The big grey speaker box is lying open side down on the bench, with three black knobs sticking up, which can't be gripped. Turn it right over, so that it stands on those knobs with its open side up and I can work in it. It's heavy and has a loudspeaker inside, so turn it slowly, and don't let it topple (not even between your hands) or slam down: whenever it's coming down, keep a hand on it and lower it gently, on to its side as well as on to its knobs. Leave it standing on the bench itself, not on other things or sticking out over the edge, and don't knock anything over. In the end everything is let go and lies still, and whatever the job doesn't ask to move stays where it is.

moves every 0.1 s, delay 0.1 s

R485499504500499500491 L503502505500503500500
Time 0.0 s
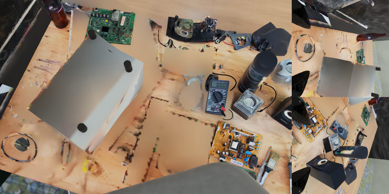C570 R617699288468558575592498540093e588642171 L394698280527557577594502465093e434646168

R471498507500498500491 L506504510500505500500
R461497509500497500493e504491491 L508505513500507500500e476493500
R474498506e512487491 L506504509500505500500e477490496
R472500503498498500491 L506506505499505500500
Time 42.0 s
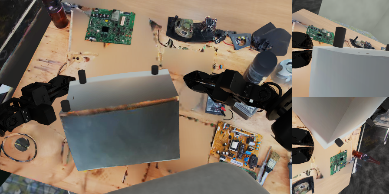C570 R533705344429552548537470588000e613638241 L447717348558548566514574434000e411647233

R491519523512493493500 L504500499
R494516516508496495500 L504500499
R494516517508496495500 L504500499
R492518520511493494500 L504500499
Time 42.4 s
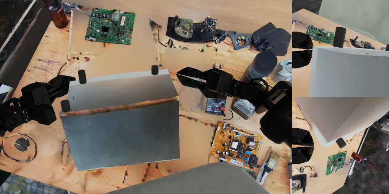C570 R529710350429551548526455585000e605641248 L447717348558548566514574434000e411647233

R492516516507495496500 L504500499
R497513515506497496500 L504500499
R497512514507497496500 L504500499
R495512512506497496500 L504500499
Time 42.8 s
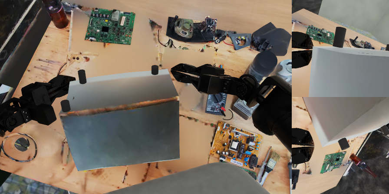C570 R525715355428550548517446582000e597642255 L447717348558548566514574434000e411647233

R498510511505498496500 L504500499
R500508509504498497500 L504500499
R502506506502499498500 L504500499
R502504504504498497500 L504500499
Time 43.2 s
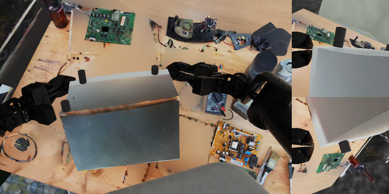C570 R522718358427550547511440579000e589641260 L447717348558548566514574434000e411647233

R500501501507496496500 L504500499
R499501500507496496500 L504500499
R500501500507496496500 L504500499
R500501500510494494500 L504500499
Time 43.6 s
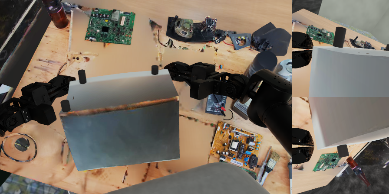C570 R520718358427549547502432573000e588640263 L447717348558548566514574434000e411647233

R500501500513492493500 L504500499
R502500500508495496500 L504500499
R504502501 L504500499
R504501502 L504500499
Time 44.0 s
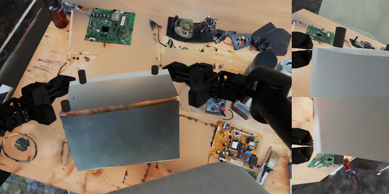C570 R519718357426548547492425565000e587639264 L447717348558548566514574434000e411647233

R504501502 L504500499
R504501502 L504500499
R504501501 L504500499
R503501501 L504500499
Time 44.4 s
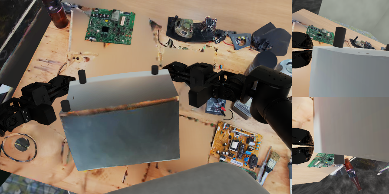C570 R519718358426548547492425565000e587638264 L447717348558548566514574434000e411647233

R503501501 L504500499
R502501501 L504500499
L504500499
L504500499
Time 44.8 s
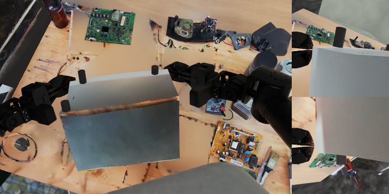C570 R520718358427549547492425565000e588639264 L447717348558548566514574434000e411647233

L504500499
L504500499
R499500497 L506502499501502501500
R498500494 L507503499501504502500
R499502495 L508505500500504503500
R499502499499499500500 L509505502499504503500
R497504501497500500500 L509507503497502500500
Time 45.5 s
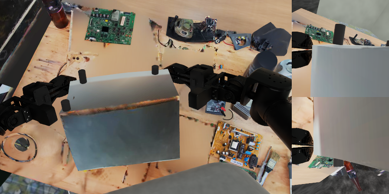C570 R520719357427549547492425566000e588639263 L447718349558551564508574434000e412646236

R495506501495500500500 L510508503495501498500
R494507498494501501500 L510509500495501497500
R494507496495501501500 L511509498496501497500
R495508492495501501500 L511510494495501497500
